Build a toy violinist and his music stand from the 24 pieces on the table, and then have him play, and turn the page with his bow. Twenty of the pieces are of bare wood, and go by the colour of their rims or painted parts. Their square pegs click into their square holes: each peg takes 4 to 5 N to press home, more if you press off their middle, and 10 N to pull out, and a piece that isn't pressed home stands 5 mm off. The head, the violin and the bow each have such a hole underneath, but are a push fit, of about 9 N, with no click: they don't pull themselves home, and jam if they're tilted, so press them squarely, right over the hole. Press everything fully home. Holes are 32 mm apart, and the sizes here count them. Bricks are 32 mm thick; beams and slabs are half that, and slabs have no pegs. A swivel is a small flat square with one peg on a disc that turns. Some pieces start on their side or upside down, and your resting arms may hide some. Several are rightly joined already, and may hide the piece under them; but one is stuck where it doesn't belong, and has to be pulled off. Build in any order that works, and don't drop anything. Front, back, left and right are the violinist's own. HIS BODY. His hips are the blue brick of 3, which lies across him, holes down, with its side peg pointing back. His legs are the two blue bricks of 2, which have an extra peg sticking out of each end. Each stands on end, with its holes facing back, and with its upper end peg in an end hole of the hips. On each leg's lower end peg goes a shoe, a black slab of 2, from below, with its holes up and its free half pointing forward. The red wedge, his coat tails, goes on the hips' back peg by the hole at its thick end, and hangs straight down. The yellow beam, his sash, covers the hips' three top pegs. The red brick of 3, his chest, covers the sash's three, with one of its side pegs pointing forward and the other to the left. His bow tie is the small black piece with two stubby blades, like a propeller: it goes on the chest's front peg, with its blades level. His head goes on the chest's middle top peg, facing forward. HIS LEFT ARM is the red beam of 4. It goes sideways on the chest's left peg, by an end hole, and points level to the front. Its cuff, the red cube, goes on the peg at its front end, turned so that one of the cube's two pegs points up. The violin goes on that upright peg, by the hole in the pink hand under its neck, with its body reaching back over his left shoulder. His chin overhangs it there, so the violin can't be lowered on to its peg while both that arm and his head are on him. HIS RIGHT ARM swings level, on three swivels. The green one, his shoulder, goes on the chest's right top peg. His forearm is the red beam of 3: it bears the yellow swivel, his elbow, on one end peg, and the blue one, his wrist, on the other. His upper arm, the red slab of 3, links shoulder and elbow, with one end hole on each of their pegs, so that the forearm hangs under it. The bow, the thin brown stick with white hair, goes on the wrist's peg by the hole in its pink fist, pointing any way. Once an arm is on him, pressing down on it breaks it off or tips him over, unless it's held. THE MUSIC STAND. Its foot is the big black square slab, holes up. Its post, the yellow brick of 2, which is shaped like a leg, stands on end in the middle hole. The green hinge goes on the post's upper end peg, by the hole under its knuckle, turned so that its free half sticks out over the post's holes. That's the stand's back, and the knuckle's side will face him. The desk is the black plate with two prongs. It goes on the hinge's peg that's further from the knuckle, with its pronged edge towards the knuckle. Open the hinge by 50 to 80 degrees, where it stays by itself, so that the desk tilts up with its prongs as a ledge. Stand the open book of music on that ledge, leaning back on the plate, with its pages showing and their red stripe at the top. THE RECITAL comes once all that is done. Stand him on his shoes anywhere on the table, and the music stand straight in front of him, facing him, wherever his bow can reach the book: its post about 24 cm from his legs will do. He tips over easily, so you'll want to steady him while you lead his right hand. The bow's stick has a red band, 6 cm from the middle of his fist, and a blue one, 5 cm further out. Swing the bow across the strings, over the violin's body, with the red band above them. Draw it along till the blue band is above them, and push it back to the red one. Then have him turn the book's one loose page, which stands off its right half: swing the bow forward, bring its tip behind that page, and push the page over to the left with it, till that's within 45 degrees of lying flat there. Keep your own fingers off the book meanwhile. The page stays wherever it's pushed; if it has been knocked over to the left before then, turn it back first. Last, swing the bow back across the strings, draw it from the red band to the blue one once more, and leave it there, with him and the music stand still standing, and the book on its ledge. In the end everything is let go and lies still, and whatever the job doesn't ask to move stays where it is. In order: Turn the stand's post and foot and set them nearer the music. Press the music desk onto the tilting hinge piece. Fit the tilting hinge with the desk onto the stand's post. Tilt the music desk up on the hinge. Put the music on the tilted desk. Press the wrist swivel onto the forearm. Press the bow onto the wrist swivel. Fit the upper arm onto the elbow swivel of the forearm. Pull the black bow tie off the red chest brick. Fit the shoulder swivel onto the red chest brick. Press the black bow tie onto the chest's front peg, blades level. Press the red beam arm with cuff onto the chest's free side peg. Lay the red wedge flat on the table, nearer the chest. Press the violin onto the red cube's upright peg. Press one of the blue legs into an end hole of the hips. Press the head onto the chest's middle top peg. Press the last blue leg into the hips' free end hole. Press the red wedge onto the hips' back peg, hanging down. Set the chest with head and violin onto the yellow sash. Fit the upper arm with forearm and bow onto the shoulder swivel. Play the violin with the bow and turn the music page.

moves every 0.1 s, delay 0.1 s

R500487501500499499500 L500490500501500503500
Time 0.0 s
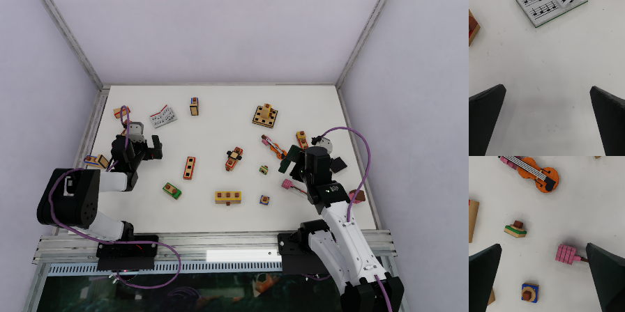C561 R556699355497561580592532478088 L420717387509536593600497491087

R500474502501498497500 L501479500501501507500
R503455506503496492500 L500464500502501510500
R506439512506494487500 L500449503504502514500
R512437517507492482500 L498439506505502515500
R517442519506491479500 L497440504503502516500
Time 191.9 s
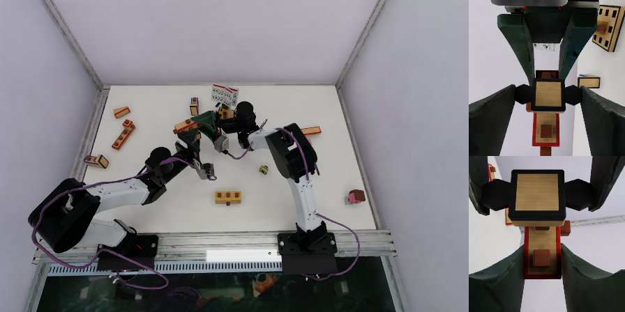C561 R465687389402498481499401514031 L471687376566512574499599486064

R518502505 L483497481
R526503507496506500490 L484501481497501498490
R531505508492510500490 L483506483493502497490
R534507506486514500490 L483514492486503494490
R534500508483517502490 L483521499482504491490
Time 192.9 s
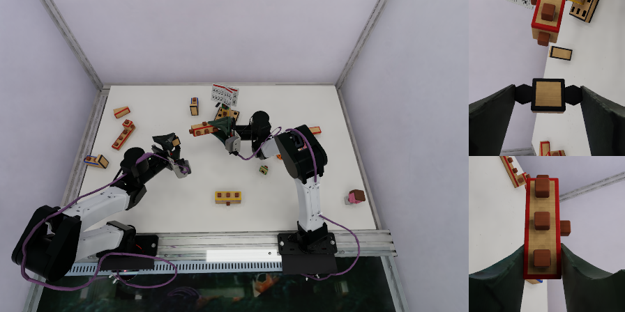C561 R480694390400498499501409542031 L452695374564520574517591461064

R521507496471512496490 L501515518479509482490
R519512494470511494490 L502511519480509482490
R518516492469510493490 L501511518480509482490
R518519490469508492490 L500511515480509482490
R517521488469507491490 L499513513480509482490
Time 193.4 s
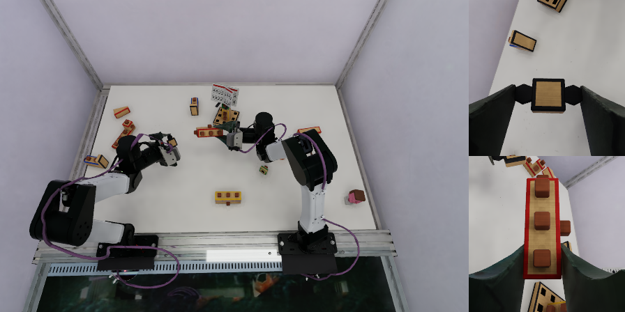C561 R484697387400505508501425567031 L446705381569527567532571437063

R517524486468506490490 L498515508478509483490
R517526484468506489490 L498516505477509483490
R516527483468505489490 L496515501477508483490
R515527482468504489490 L495516497476508483490
R514526483469504489490 L494517492475508483490
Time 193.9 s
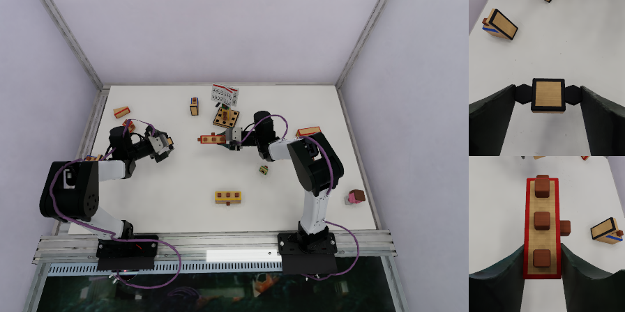C561 R487705383402520508497452588031 L441711386576529559543546422063

R512522485470503489490 L493517488475509483490
R511520488472503490490 L493515482475509483490
R510522488472502490490 L493515477475509483490
R510527488473501491490 L496517474479508485490
R509531489475501491490 L499518475483508487490
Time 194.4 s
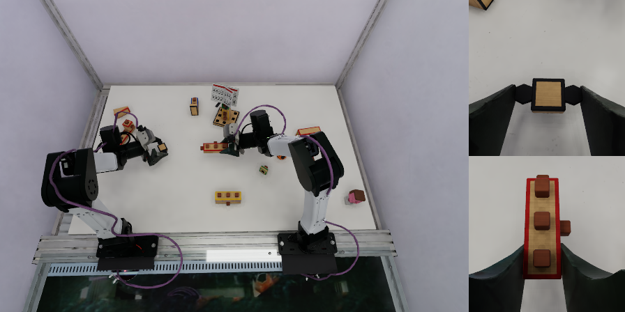C561 R489713379405532501495482598031 L434718382581531550547516413063

R509527490480501493490 L503514479489508490490
R508522491486501496490 L506513485493508492490
R507516495492501498490 L507511491497507494490
R505513498495501499490 L507511495499506495490
R505513499496501500490 L506510497500506495490
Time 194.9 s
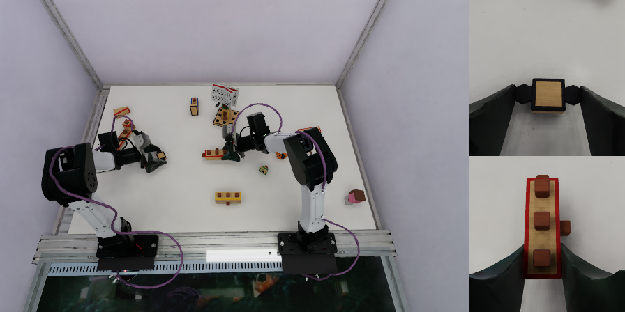C561 R490722376408539495495499600031 L433724377584532544546500411064

R504511499 L506508498502505496490
R504509500 L505506499503505496490
R504509500 L505505499503505496490
R505511499 L506507497502505496490
R505509498 L506507496501505496490
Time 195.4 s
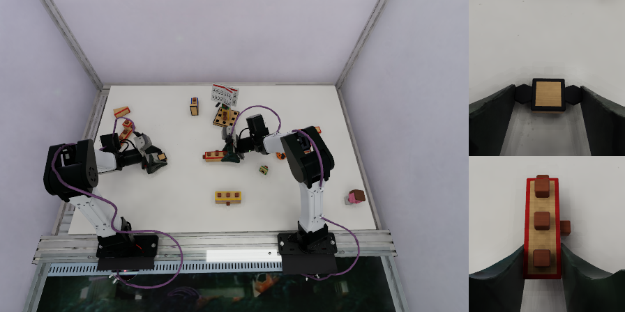C561 R490725377408539495495501600031 L432727377584531544546500411064

R505507497 L506504496501505496490
R506505497 L506502495501505496490
R506504496 L506501495501505496490
R506504496 L506501495501505496490
R506505496 L506502495501505496490
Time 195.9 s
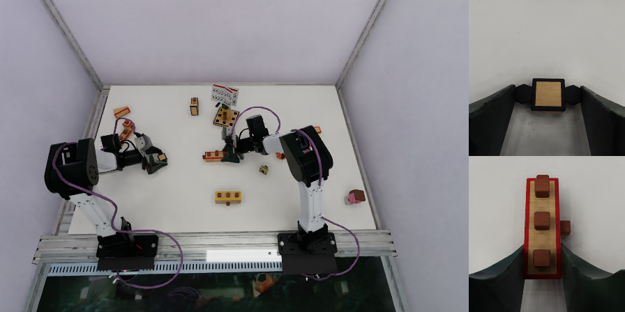C561 R490726377408539495495500600031 L433728377585531543546500411064

R505504496 L505501496501504496490
R504503496 L504501497500503497490
R501501496 L502501498
R500501496 L501501499
R500501496
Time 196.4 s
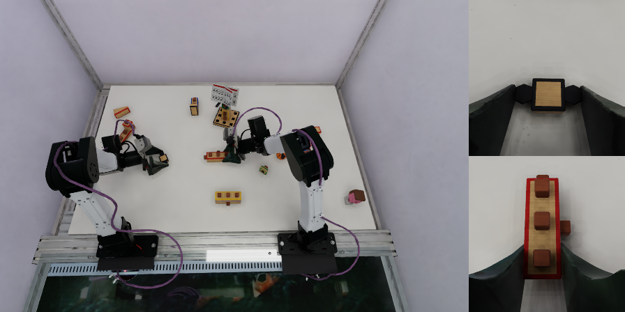C561 R491727377408539496496501600031 L434728376587527540542501409064

R500501497
R500501497
R500501497
R500501497
R500501498
R500501498
hold
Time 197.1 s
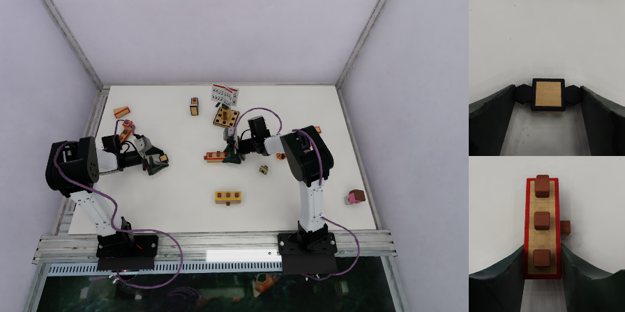C561 R491727377408538496496502600031 L434728376588527540542500409064

hold
hold
R500501499500500499524 L501502499499500501524
R500501499500499499523 L501502499499500501524
R500501499500499499523 L501502499499500501523
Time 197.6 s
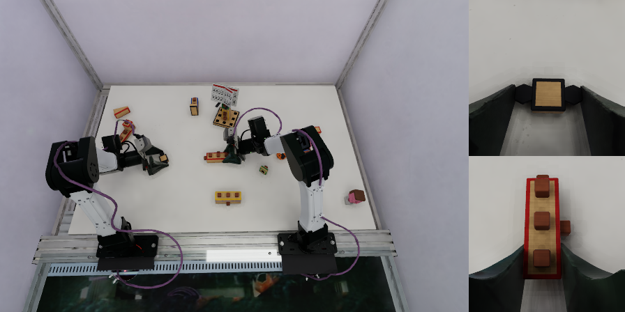C561 R491727376408538495496503600041 L434728376588527540541499409074

L499502501
R500500502 L498502502
R500500502 L498502502
R502496503 L498502502
R504493503 L498502502
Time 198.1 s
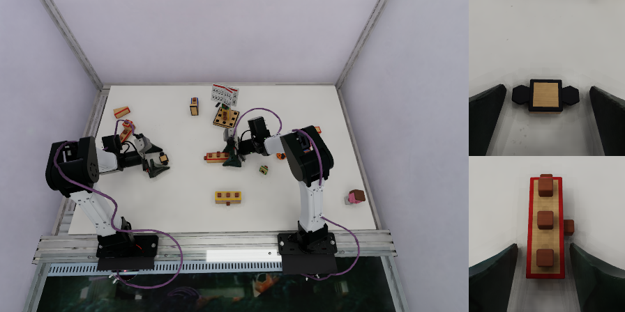C561 R491727375408538494495503600053 L434728376588526539541499409086

R506488503 L497501502
R508483503 L495499501
R510478503 L494496501
R510473504 L493494500
R509468506504501501500 L494492499
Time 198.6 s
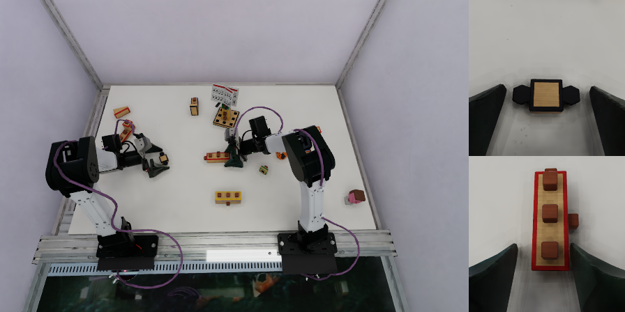C561 R493727374409540492494507600054 L434728376588527539540499408086

R508463509506501502500 L492489498
R508459511507501503500 L492487498
R508458512508500503500 L492485497
R512456511504503502500 L494483497
R514454509499506501500 L495480498504500498500
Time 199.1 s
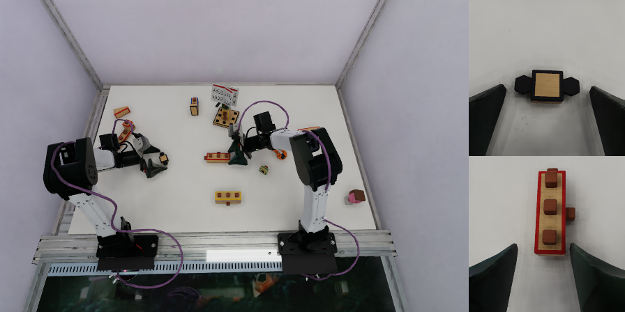C561 R497720374409542493497509600054 L432728375587531539542497409086

R520454507494511499500 L494477498501498499500
R523455506490514497500 L494473499498496500500
R526461505486517496500 L495472499494493501500
R527468505484519495500 L496473499491491501500
R528475504483520494500 L497476500488489501500
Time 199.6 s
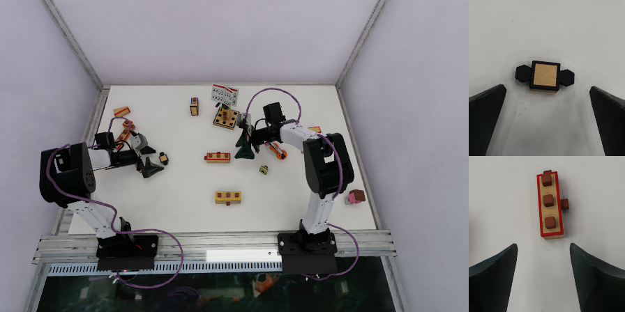C561 R505709375410544499509522597054 L429725373583538542548492413086

R528479504483521493500 L497480500485487501500
R527480505483521493500 L497482501483485502500
R526480506484521494500 L500482502482484503500
R525481506484521494500 L502483502482484503500
R525483505484521494500 L502483503482483503500
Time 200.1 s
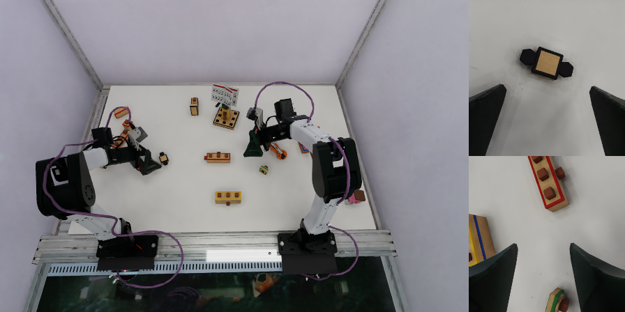C561 R515706374415552506532544584054 L426722372571554545564478426086

R524484505485521493500 L502484504482483503472
R524484505485521493500 L502485504481482503472
R523485505485521493500 L503485505482483504479
R522485506485522493500 L503485505482482504500
R522487505485522493500 L503486505482482504500
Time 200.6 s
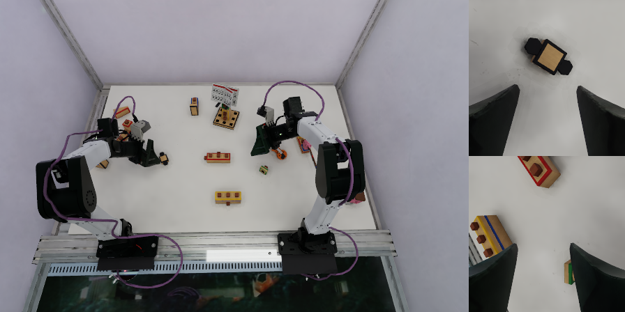C561 R523706373422561509553559561054 L426720372556571542579468448059

R521488505485522493500 L504488505481482504500
R520488505486522493500 L504490505480482504500
R520489506486522492500 L505494504479482504500
R519490505486521492500 L505495503479481504500
R519491505485521492500 L506495502479481505500
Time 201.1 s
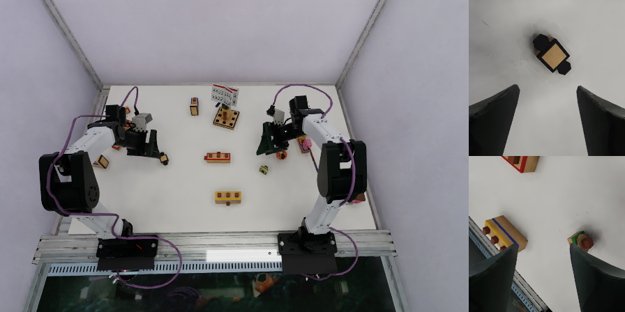C561 R529706372429570510569565532054 L426717374540586532591467474059

R518493505485521491500 L506494503479481505500
R517496504484522490500 L507493504479481505500
R516500503483522490500 L507494504479481505500
R515503503482522489500 L507494503479481505500
R514505503481521489500 L508495502478481505500
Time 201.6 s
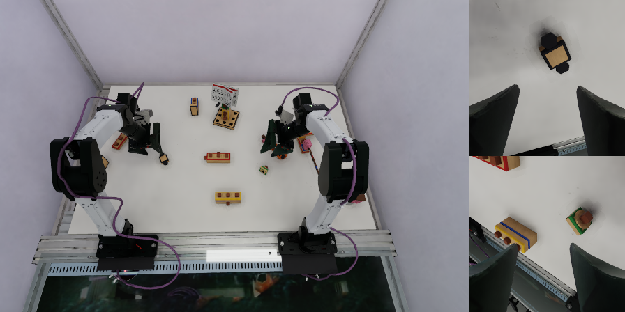C561 R534705371439579509579561502054 L426716376525596515597474501059

R512506503481521488500 L508495501478481505500
R511506502482520487500 L509496500478481506500
R511506501482520486500 L509496498478482506500
R509507500482519484500 L509498497478482506500
R508508500482519483500 L509499496479483505500
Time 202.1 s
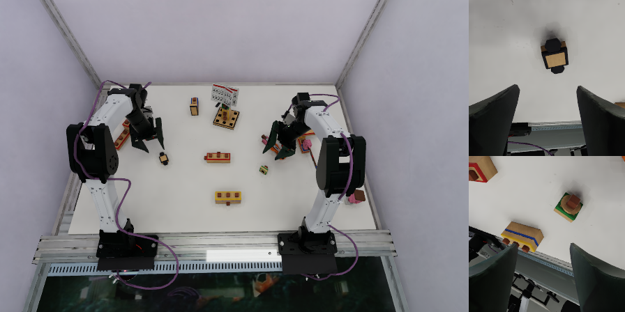C561 R537708370450587501583548471054 L427716379514599495596488525059

R505511498483518482500 L510508494482485504500
R503512497484516482500 L511514491486488502500
R503509499488513485500 L511513491490491501500
R503510500490511484500 L510506495495494499500
R503510501491510484500 L509502497498496498500
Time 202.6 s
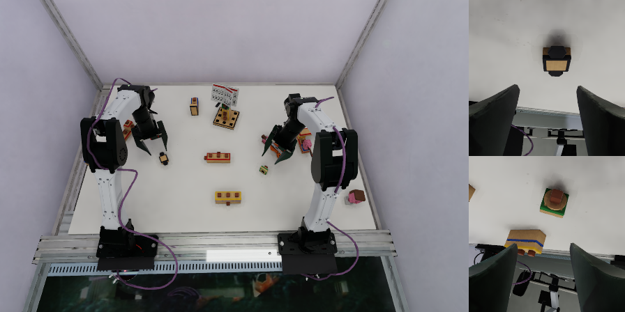C561 R538712368464593488583525450054 L428720378509597478592500539059

R502510501493509485500 L508499499499497497500
R502510501494508487500 L508499499499498497500
R503510501496507489500 L508499499499498497500
R504509502497506490500 L507499499499498497500
R503509503498505490500 L507499499499498498500
